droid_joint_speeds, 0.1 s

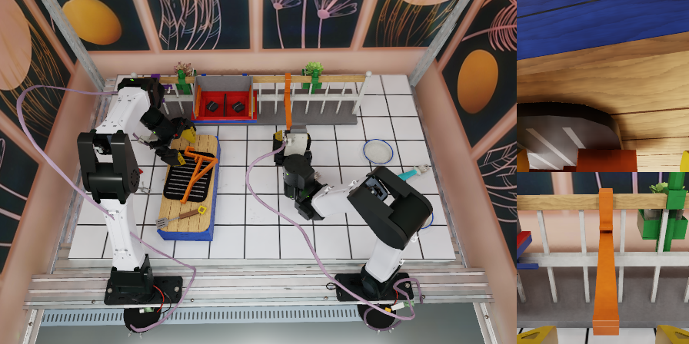R joints 43 100 37 58 44 3, 388 -96 160, 100 -1 -7, -1 -100 0, 48. L joints -3 123 106 -81 29 -74, 378 207 101, -16 -48 -86, 96 -28 -2, 70. Camera -164 1 945, 48 0 -88, -1 -100 0

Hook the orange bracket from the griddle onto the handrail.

[0.00, 0.00, 0.00, 0.00, 0.00, 0.00, 0.48, 0.00, 0.01, 0.02, -0.01, 0.00, -0.01, 0.23]
